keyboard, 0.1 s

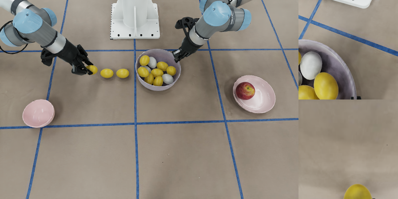R -234 739 488, 45 89 2, -7 1 100, 43. L 167 734 548, -26 96 10, 87 19 45, 6. Camera 802, 4 91 42, 100 -5 0

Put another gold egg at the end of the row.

R> f1 x40 L> x6
